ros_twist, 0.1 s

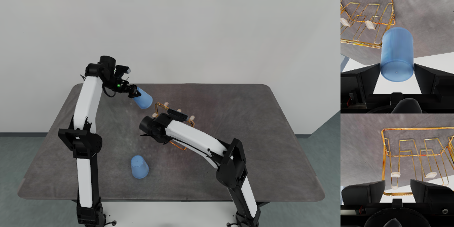R 341 -30 168, 59 -38 -71, 57 82 3, 49. L 499 177 255, 39 -51 -77, 60 77 -21, 60. Camera -93 2 823, 63 1 -78, 1 -100 0

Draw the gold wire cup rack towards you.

right_twist: {linear: {x: 0.000, y: 0.000, z: 0.000}, angular: {x: 0.00, y: 0.00, z: 0.00}}
right_gripper: {position: 0.048}
left_twist: {linear: {x: 0.000, y: 0.000, z: 0.000}, angular: {x: 0.00, y: 0.00, z: 0.00}}
left_gripper: {position: 0.020}
